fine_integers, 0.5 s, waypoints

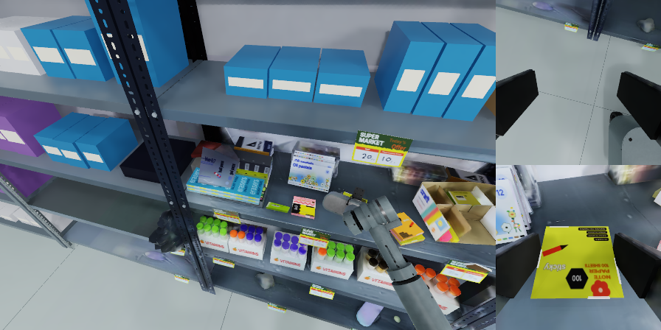R 774 -317 58, 69 -38 -61, -48 -88 -1, 77. L 417 406 -278, 43 0 -90, -1 -100 -1, 88. Base. Camera 260 2 679, 74 4 -67, 3 -100 -2
77383,-31702,5814,25585,-6643,12552,7722,41717,40568,-27802,-30594,176,-6899,8760,0,0,0

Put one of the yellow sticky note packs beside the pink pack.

76785,-25170,3343,27211,-3239,13117,7202,41716,40569,-27802,-30596,186,-6903,8760,-1,-1,2
